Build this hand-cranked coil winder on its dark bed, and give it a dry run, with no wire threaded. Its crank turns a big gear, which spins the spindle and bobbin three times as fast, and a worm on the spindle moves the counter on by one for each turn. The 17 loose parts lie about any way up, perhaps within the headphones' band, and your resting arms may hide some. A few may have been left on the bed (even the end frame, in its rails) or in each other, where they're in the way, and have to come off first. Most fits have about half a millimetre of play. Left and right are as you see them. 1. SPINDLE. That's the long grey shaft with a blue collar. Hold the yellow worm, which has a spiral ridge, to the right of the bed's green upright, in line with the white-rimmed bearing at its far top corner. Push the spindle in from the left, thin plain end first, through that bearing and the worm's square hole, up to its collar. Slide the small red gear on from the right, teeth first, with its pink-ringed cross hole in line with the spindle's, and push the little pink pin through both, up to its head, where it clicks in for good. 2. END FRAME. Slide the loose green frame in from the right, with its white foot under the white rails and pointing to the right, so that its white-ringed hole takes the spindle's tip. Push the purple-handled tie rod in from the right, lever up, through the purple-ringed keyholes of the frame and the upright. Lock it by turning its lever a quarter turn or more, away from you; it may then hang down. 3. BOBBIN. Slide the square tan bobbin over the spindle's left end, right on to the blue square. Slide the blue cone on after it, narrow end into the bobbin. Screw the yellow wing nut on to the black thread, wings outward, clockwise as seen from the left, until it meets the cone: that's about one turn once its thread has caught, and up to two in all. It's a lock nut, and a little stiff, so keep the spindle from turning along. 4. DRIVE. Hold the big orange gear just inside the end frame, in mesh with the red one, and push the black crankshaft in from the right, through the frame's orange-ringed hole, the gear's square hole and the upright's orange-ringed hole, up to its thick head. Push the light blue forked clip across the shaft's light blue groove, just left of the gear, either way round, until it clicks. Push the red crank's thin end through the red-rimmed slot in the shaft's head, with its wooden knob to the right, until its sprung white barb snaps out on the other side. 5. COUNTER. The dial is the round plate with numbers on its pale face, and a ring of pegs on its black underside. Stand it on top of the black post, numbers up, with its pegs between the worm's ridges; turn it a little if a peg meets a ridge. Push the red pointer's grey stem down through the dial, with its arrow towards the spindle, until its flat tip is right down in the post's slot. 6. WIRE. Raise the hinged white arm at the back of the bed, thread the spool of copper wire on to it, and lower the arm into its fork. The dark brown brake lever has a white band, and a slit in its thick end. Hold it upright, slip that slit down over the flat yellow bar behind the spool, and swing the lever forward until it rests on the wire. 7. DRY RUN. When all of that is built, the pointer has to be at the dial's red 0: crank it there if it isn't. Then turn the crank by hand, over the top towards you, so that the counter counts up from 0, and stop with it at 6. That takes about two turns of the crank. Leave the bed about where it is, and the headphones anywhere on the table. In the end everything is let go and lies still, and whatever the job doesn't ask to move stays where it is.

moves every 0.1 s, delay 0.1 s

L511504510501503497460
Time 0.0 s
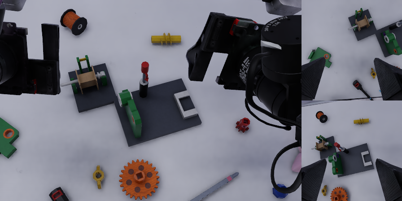C562 R535603329478543588596526511089 L457610323506567574600498494089

L521508521503507494460
L522508522503507494460
L529508529506510492487
L531504533508511490492
L535503538511513488500
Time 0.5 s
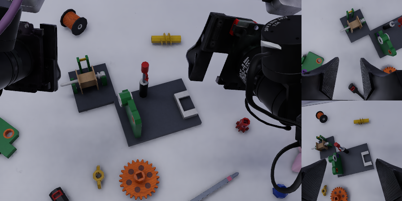C562 R535603329478543588596526511089 L463615327514567572599492487039

L527499532509510491500
L530499532511512490500
L532497534513514489500
L532499534513514489500
L535502536514517489500
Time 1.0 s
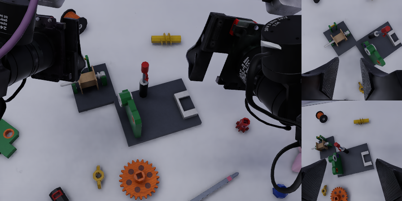C562 R535603329478543588596526511089 L473620336531561573595482475038

L538501536516519488500
L531496529516516489500
L531495528518518489500
L531493526520519488500
L532495525522522488500
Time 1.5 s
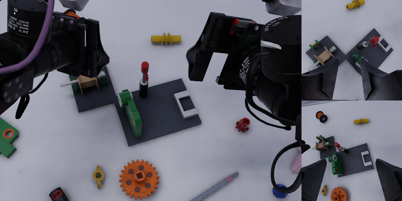C562 R535603329478543588596526511089 L484627345550550571587475457038

L532498522523523488500
L530497516525524489500
L528492512527525488500
L524490505528525489500
L520490501529525490500
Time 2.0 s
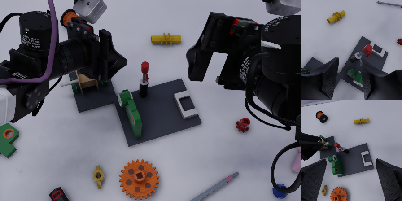C562 R535603329478543588596526511089 L493635349571532562570473434038

L516490495529524491500
L513489492528522492500
L510488491525519494500
L507487491523515495500
L505487492520512496500
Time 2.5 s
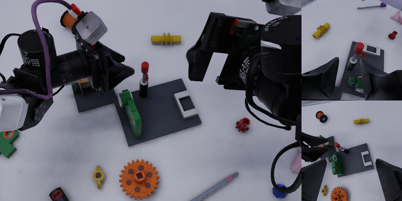C562 R535603329478543588596526511089 L498638347587513548550483415038

L502491493517510497500
L501494494515509498500
L500496494514509498500
L499497494512507498500
L499497496510505499500
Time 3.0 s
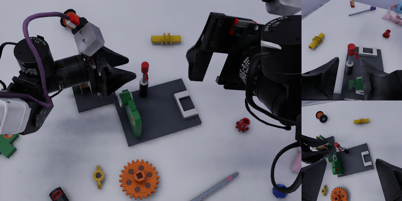C562 R535603329478543588596526511089 L499637344592504539540493408038

L499496499508503499500
L499494501507502499500
L498496502505501500500
L498497502505501500500
L497498502504500500500
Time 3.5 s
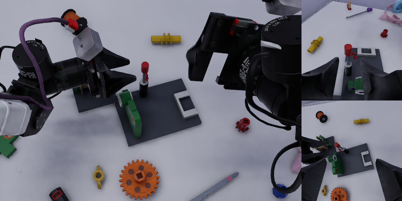C562 R535603329478543588596526511089 L500637343593502536536496407038

L498498502504500500500
L499499502
hold
hold
hold
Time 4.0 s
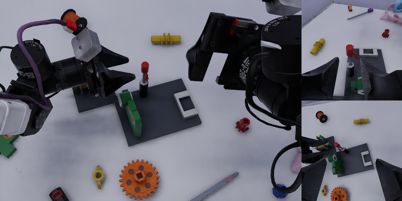C562 R535603329478543588596526511089 L499636343593500536536500407038

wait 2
L505505503499501500494
L510509505499502499494
L511509506499502499495
L514504507
L515494507503502498500
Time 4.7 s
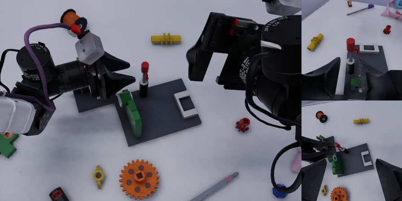C562 R535603329478543588596526511089 L500642344593503536536497407033

L517490507504502498500
L517492505503503498500
L516493504
L515493505
L515492505
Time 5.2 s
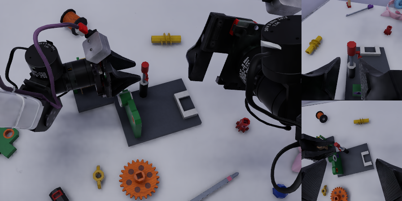C562 R535603329478543588596526511089 L503643346594501534534499406033

L515491504
L512492503
L509493503
L507493504
L507493504
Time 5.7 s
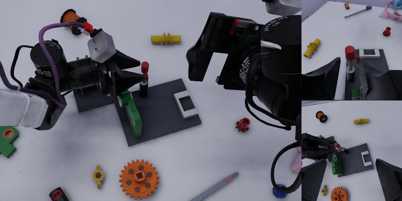C562 R535603329478543588596526511089 L505642346595501532532500405033

L506494503
L504497501
hold
hold
hold
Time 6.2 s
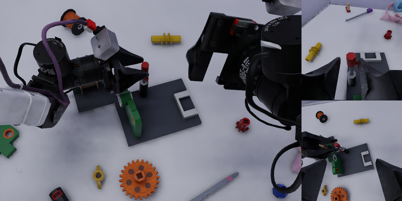C562 R535603329478543588596526511089 L507640347594499533533501406033

hold
L500501499499500500467
L500501500499500500467
L500501500499500500480
L499501500500500500486
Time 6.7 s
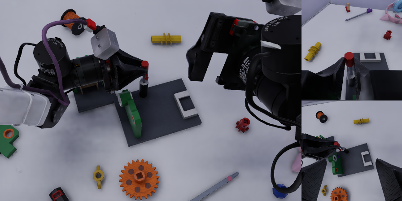C562 R535603329478543588596526511089 L507640347594499533533500406015

L499501500500500500486
L499501500500500500486
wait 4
L500498500
L500495500
L500494500
L500491500
L500489500
L500488500
L500485500
L499482499
L499481499
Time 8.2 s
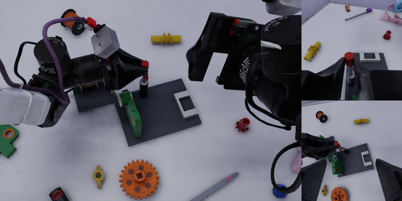C562 R535603329478543588596526511089 L507640347594500533533498406015

L499479499
L499476499
L499475498503500499490
L499472498504500499490
L499470498504500498490
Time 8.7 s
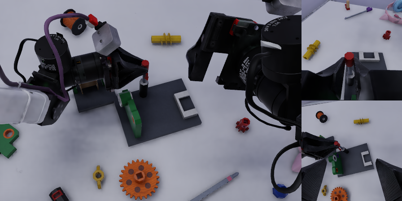C562 R535603329478543588596526511089 L507640347594502533533496406015

L499470498504501498490
L500472498505501498490
L500475498505501498490
L500478497504501498490
L500478498504501498490
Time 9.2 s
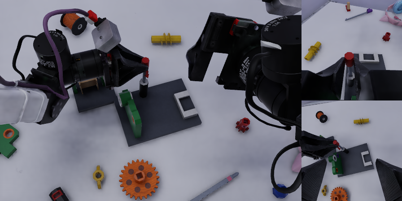C562 R535603329478543588596526511089 L507638347594502534534496406015

L500478498505501498490
L500479498505501498490
L500485498504501499490
L500494499
hold
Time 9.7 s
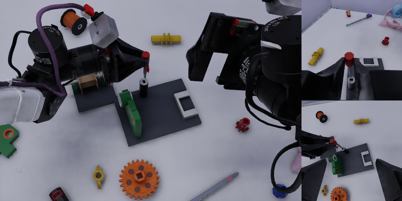C562 R535603329478543588596526511089 L507632347594499533533500406015

L500505500
L500505500
L500504500
L500504501
L500504501
L500503501
L500503501
L500503501
L500503501
L500503500
L500503500
L500502500
L500502501
L500502500
L500502500
L500502500
L499488502
L499473504499499501490
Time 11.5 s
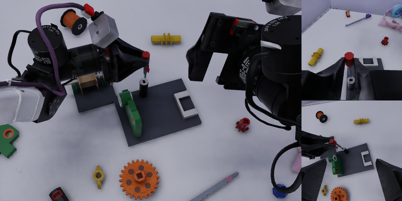C562 R535603329478543588596526511089 L507632347594499533533500406015

L493477517500495506490
L488481528501491511490
L484488529502490512490
L476501533501487516490
L471512534500487519490
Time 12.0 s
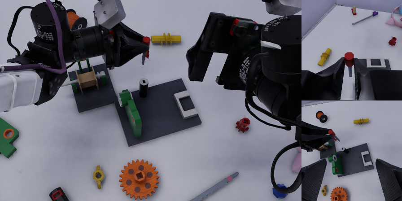C562 R535603329478543588596526511089 L507628354593507537537503407015

L474512528500489517490
L470515528500490519490
L467523526498490522490
L472523520497492518490
L467527518496492521490
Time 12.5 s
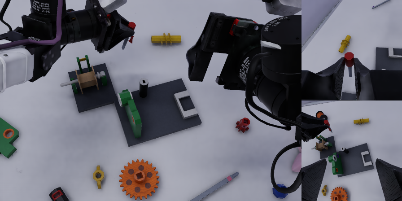C562 R535603329478543588596526511089 L498630366584524548546514412015

L463530515495493523490
L458531514495495527490
L453532512494496529490
L450535505493498530490
L449538499491500531490
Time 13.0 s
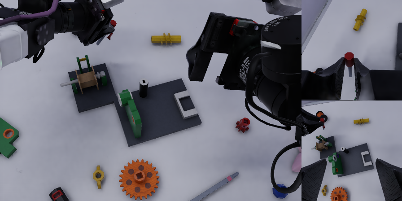C562 R535603329478543588596526511089 L486638373571547552546525415015

L462531495492501523490
L462530491492502522490
L461530489491504523490
L468522491493503518490
L464522491492505519490
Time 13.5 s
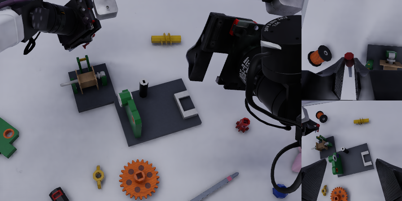C562 R535603329478543588596526511089 L473648372556569546536530412015

L461526487491506520490
L469520488492505517490
L466523485490507518490
L463525481488508519490
L470519485491507515490
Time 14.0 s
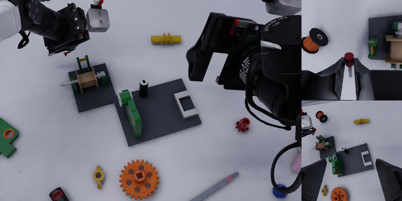C562 R535603329478543587596526511089 L462655370543582537524530407015

L466522481489508516490
L463522477487510517490
L460523474484514519490
L458523472483515519490
L467517474485512514490
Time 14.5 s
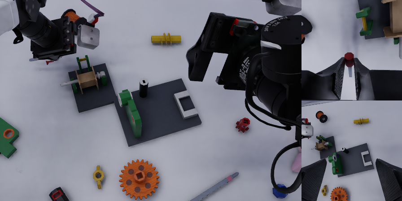C562 R535603329478543587596526511089 L451662366529593523507522403015

L471514473485511512490
L476510475486510510490
L477510476487510509490
L479510477488508508490
L482511479489506506490
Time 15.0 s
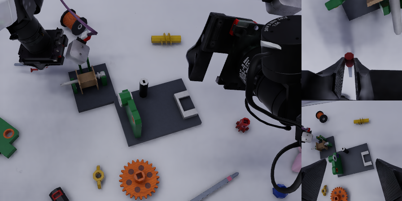C562 R535603329478543587596526511089 L443666362519598509491511401015

L487511483491504505490
L490511485492503503490
L491511486493502503490
L492512486493501502490
L491513485493501502490
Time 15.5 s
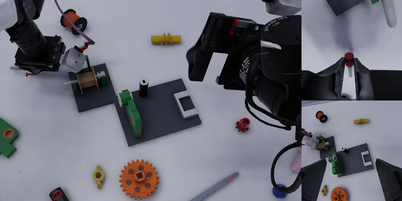C562 R535603329478543587596526511089 L440669360515599504485506401015

L492513485493500502490
L492511485494500502490
L493510485494499502490
L494509486494499501490
L494508487494499501490
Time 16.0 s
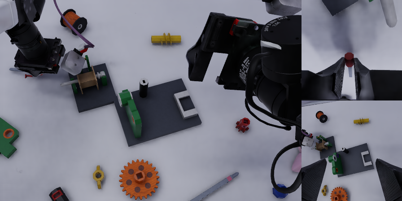C562 R535603329478543587596526511089 L439671359514599503484505401015

L494507487495499501490
L495507487495499501490
L496506489495500501490
L498501494
L499499497
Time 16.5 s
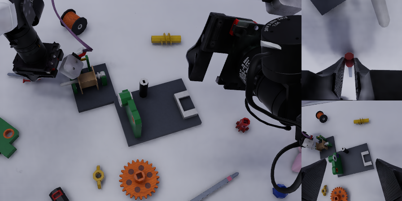C562 R535603329478543587596526511089 L438673357513599499485501401015

hold
hold
L500498501
L501498502
L501498503
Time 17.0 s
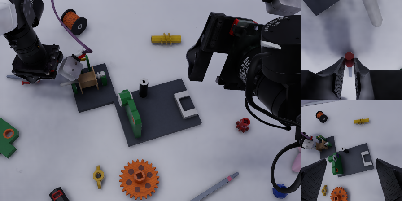C562 R535603329478543587596526511089 L438673355513599497484499401015

L501498503
L501498503
L500499503
L500499502
hold
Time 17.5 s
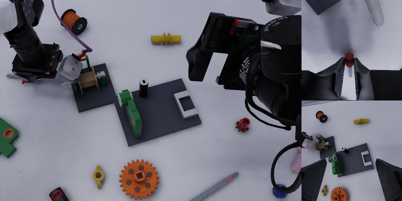C562 R535603329478543587596526511089 L438673356513599498484500401015

hold
hold
L501503500501500503490
L501506500501500506490
L501508500501499507490
L501509500501499505490
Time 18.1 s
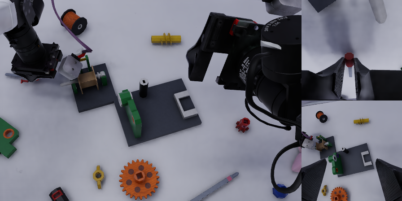C562 R535603329478543587596526511089 L436673356510599498484500401015

L504511499501499503490
L505512498
L504513497
L505511497
L505509497
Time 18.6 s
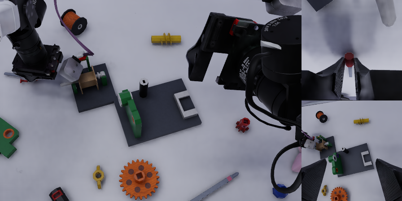C562 R535603329478543587596526511089 L436674357507600500484501401015

L505508496
L505507496
L505507496
L505506496
L500500500500500500490
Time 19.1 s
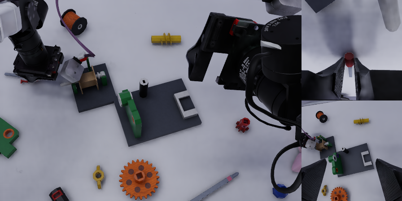C562 R535603329478543587596526511089 L436675357505600500484501401015

L500500500500500500490
L500499500
hold
L500499500500500499520
L501499500500500499520
L500499500500500499518
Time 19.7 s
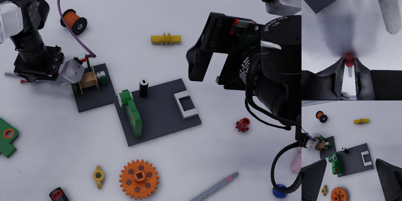C562 R535603329478543587596526511089 L436675357504600501485501401024

hold
hold
hold
hold
hold
hold
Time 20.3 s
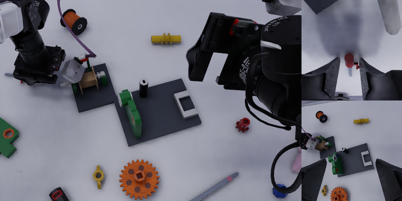C562 R535603329478543587596526511089 L436675357505600501485501401034

hold
hold
R494504509498495495465 L502485499
R488509519496490491465 L505472498501500501500
R484512526495486488475 L517465494504498501500
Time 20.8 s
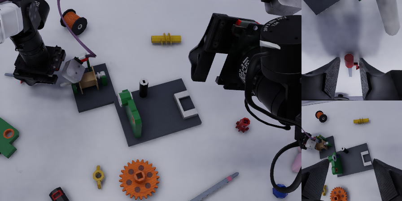C562 R534604330478545587596524512067 L436675357505600500485501401034

R483509528495484488500 L528460493508497502500
R485503523497484490500 L536457492510496502500
R486500522498483492500 L539459488512495502518
R487501523498483492500 L536464487513493502518
R488505525497483492500 L533469485513491502513
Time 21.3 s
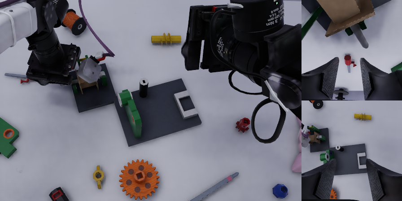C562 R530612340472555579596513525054 L448666352505600504485505401045

R490503517498486494500 L522474493512492502500
R491504517498486495500 L524474495513491500500
R491505518499485495500 L525474493514491499500
R490505526499483495500 L530473487515490498500
R492504521499487496500 L524474492514493498500
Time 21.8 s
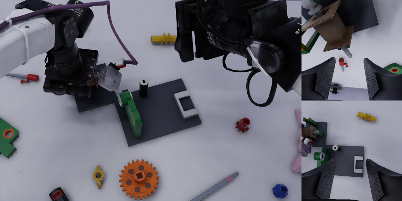C562 R527617347466562571592506539054 L459661345503599512491512401051

R493507520499486497500 L527472491515492497500
R493508520499484497500 L525473490515491496500
R492508527499482497500 L528474484516490495500
R494506522499486498500 L523477489514492495500
R494511521499485498500 L525475488514492493500
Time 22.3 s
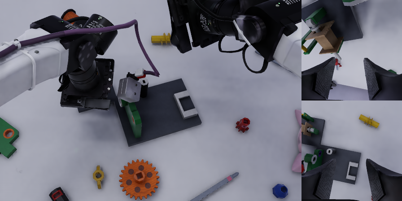C562 R525623357459567562585503552054 L470657336504598521495521402051

R495513519499483499500 L524476487515491492500
R495513527500481500500 L526476481515490491500
R496509522500485500500 L522478487514492492500
R498514521500484501500 L524476486514491489500
R497515520500482502500 L523478485514490488500
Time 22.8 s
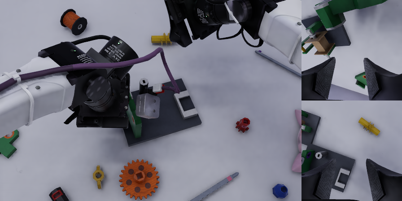C562 R525632365453570553577503564054 L480653326510595530501530405051

R497516526501480503500 L525478478514489487500
R499512521501484503500 L522479485513491488500
R500517519500483503500 L523478484513491486500
R500518518501482504500 L520479483512490484500
R500519525502480506500 L522480475512489482500
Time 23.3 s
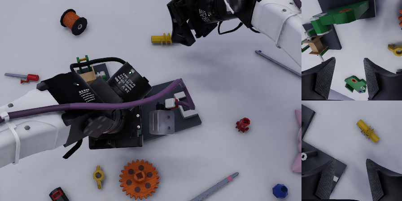C562 R526641373445571544565504576054 L487650315517591538510536407051

R501516518501484505500 L520480483511491485500
R504520516501484506500 L521479483511491482500
R504520515502483508500 L520481483510490481500
R503520520504481510500 L519483475509489479500
R508527521504481511500 L522481471508490477500
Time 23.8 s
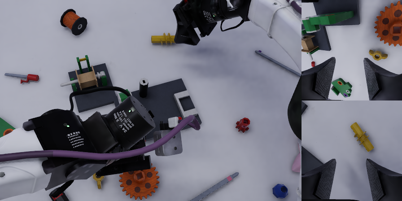C562 R529652381436568535552505585054 L492648303527586543520539410051

R510531519504481511500 L522479472507490475500
R510530515504481512500 L520481475506489475500
R508524512505482513500 L520483473504489473500
R507519510506483514500 L521484470503489471500
R504510504504487512500 L518485478502490474500
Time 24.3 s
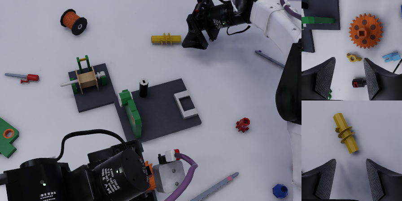C562 R536667390425561526536506593054 L497647287542578546532535412051

R499500501503490510500 L522487478500490473500
R496492497502493507500 L526490478499489471500
R493487497502494506500 L524491483499490475500
R494488497501495506500 L529497483498492475500
R494489497500496506500 L535498489497491474500
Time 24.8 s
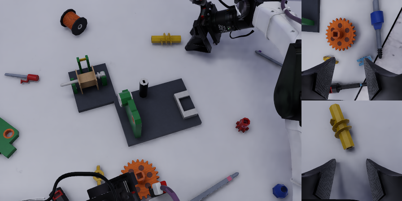C562 R537671391421556522530504595054 L501650274555571544540523412051

R494489497500497505500 L536503489497491474500
R496492497499497504500 L538511492498493478500
R498496497499498503500 L538512498499493481500
R499498498 L537509504500493482500
R500502498 L534504505501494483500
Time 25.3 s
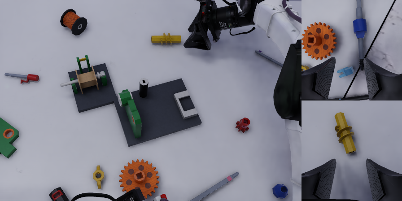C562 R536668391417553520526504596054 L508660269562566542547512412051

R501504499 L530496505501495484500
R502505499 L526493505502495485500
R502505499 L522493505502496486500
R502505499 L518495505502496488500
R502505499 L516496505502496489500
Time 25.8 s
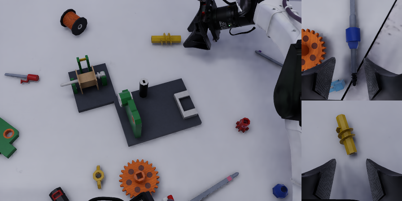C562 R535667391417552520525504597054 L514665269566562543549508413051

R502505499 L516495505502496490500
R501505499 L515495505502496490500
R501504499 L514495504502496490500
R501503500 L513495504502497491500
L512492504502497491500
